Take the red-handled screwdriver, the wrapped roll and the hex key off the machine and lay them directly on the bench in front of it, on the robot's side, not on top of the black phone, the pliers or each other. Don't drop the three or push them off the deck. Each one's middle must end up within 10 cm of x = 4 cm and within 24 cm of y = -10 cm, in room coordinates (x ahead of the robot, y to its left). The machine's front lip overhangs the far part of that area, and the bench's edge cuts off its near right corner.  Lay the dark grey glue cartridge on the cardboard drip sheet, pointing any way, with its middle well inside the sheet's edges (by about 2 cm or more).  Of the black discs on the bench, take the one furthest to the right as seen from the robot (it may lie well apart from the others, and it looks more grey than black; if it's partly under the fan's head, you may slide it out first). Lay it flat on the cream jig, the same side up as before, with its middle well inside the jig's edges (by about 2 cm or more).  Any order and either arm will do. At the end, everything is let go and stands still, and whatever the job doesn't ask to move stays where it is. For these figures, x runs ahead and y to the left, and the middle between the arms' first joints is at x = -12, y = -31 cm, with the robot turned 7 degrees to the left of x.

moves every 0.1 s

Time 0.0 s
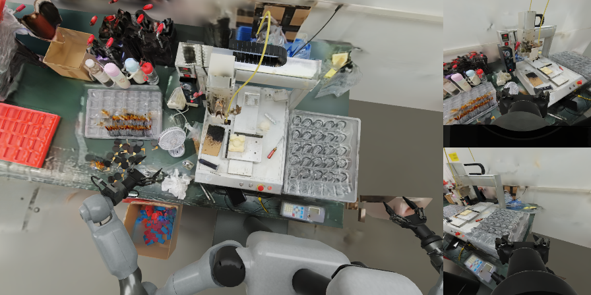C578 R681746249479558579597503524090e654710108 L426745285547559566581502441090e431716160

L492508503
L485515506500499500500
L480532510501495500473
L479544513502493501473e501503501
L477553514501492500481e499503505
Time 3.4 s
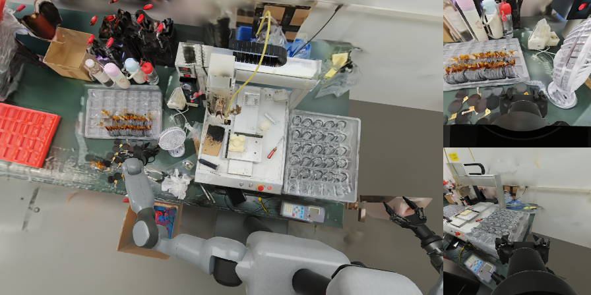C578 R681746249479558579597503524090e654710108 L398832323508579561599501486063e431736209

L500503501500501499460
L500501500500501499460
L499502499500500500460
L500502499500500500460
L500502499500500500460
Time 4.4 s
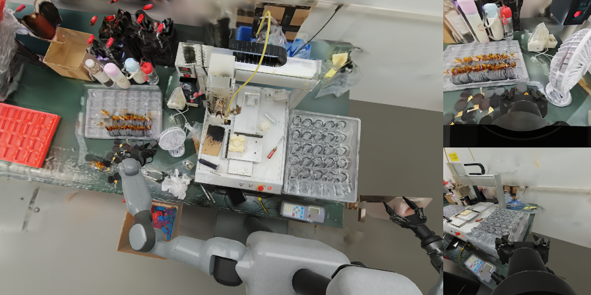C578 R681746249479558579597503524090e654710108 L397827322509579560599500486045e429733206

L501484497
L501493501
L502497502
L501497502
L501497502
L500497502
L500498502
L500498501
hold
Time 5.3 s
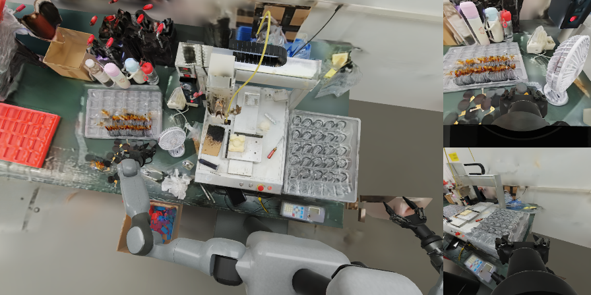C578 R681746249479558579597503524090e654710108 L398823321509579561599500485045e427730204

hold
hold
hold
L497491494
L495482487501501499490
L489473474501504496490
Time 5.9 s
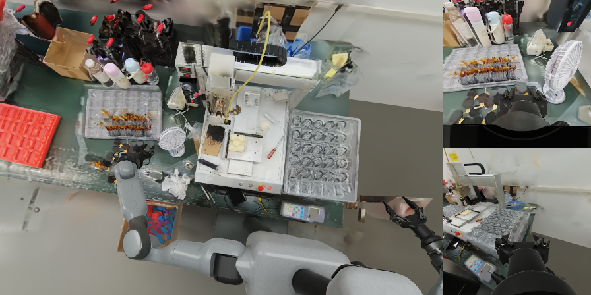C578 R681746249479558579597503524090e654710108 L397818317512578561599498484045e426726200

L487471462501507494490
L485471453501509492490
L488473448501510490490
L509474463501506493490
L532474482501503497490
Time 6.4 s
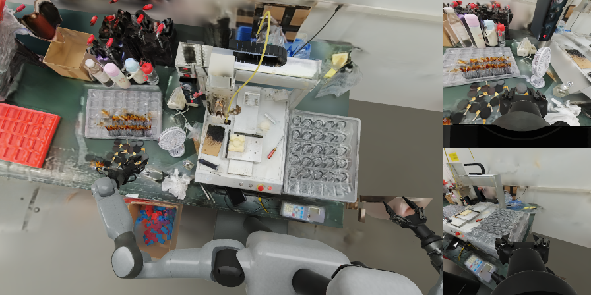C578 R681746249479558579597503524090e654710108 L394805298530574560595485471045e422716189

L557473498502503498490
L563473507
L568476512502501500490
L568477515502501501490
L569478516501501501490e502498491
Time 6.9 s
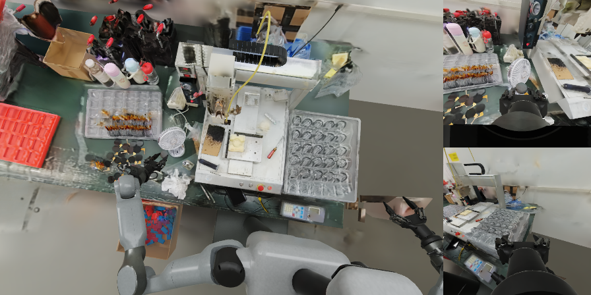C578 R681746249479558579597503524090e654710108 L426792302530573562595485471045e426719174

L568478518502500502490e499494498
L568481516501500502490
L569483514500500502490
L567482515501500502490e492489518
L566482514501501502490e489481526
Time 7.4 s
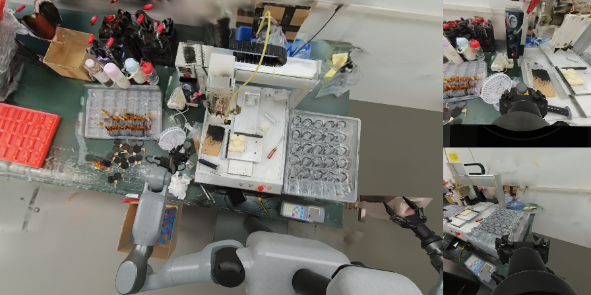C578 R681746249479558579597503524090e654710108 L458783312524573564596490475045e424715180

L563487510500501502490
L563488509500501502490
L565487510500501503490e490467551
L568486509500501503490e492451565
L568492502498502504490
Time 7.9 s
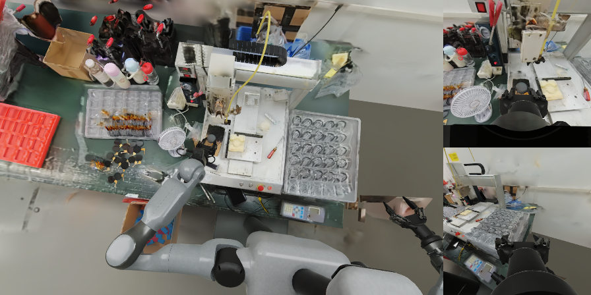C578 R681746249479558579597503524090e654710108 L489776319520574564597494477045e421700205

L567495498497502504490
L562501493497502505490
L556508490497503505490
L540515491498503504490
L527517495499502503490
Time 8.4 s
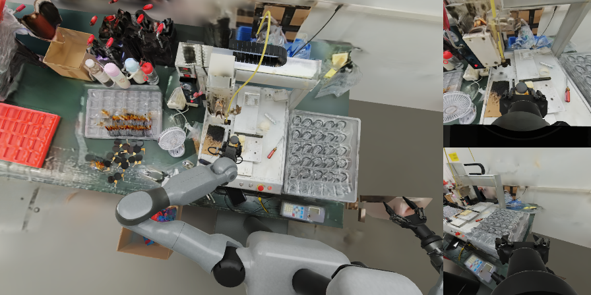C578 R681746249479558579597503524090e654710108 L516778316516578561597500474045e430679239

L513519496
L505517500
L500510501500500500514
L499504500500500500513
L499500501500500500511
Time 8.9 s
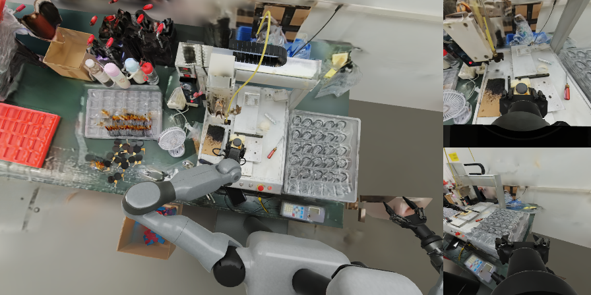C578 R681746249479558579597503524090e654710108 L519783316516578560596500474055e434679245

hold
L498501501
L498500501
hold
hold
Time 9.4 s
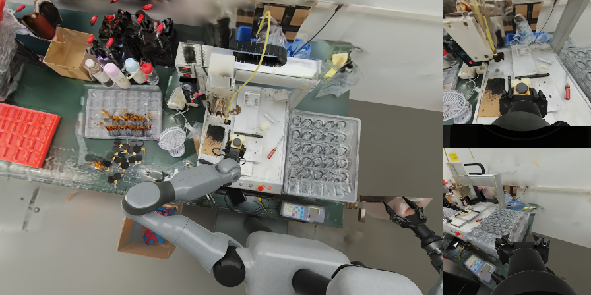C578 R681746249479558579597503524090e654710108 L519783316516579560596500474056e435679245

hold
L501489499500499500500
L502479497500498500500
L519475507502491497479
L533478516503484496479
L545490523502482496486
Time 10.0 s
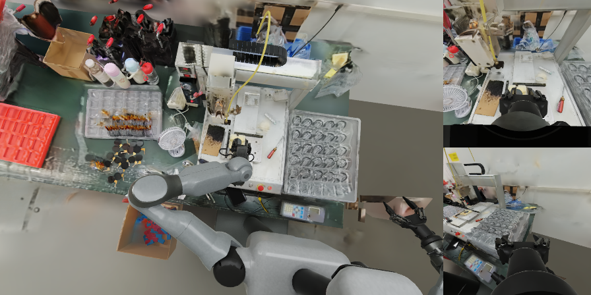C578 R681746249479558579597503524090e654710108 L526775320507577563600497492038e443676254

L548500529501479496500
L550503529499478495500
L551502528498478493500
L548501526496479492500
L546501523494479492500
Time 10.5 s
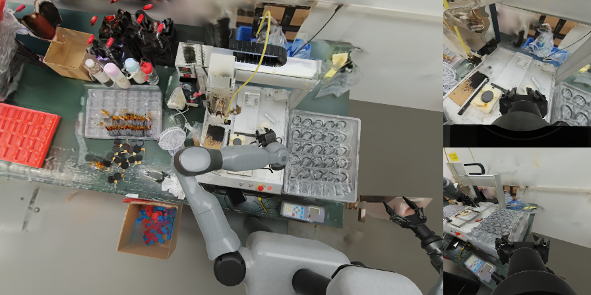C578 R681746249479558579597503524090e654710108 L550776333491580559594488532037e473680277

L541503523493478491500e542531519
L538506524493479490500e536538514
L530515522493481491500
L525518522494483492500
L513520518496489495500e517533503
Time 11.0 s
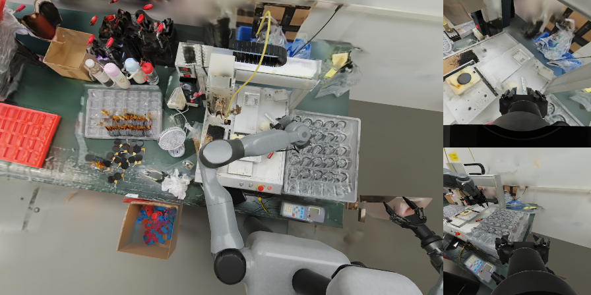C578 R681746249479558579597503524090e654710108 L566781344486588546577481561037e490693284

L505519515498494497500e507531500
L502514504498497498500
L502504501
L503499500
L502500500
L502500499
L502500499
hold
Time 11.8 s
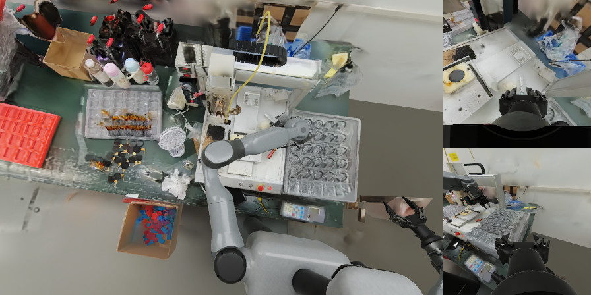C578 R681746249479558579597503524090e654710108 L566785347486589544574480564037e492701284

hold
hold
hold
L500508506
L499516512501501500500
L497520512
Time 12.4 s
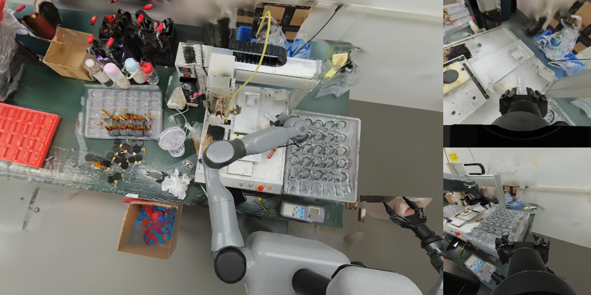C578 R681746249479558579597503524090e654710108 L567789349487588545574479563037e493703284

L496521509
L497517505e502515498
L497515503e500513498
L499509501499500499464
L499504502500500499464
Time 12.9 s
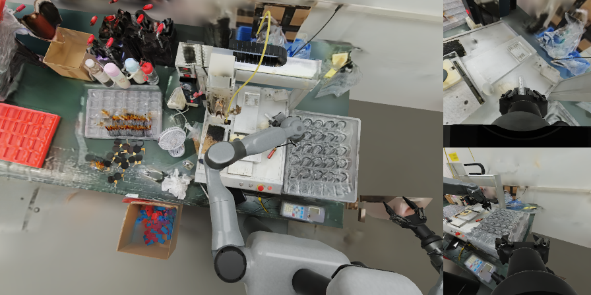C578 R681746249479558579597503524090e654710108 L566796351487588545575479563025e494708283

L499501501500499500476
L498501500500499500487
L499490498500500500487
L500479496500500500487
L503472496
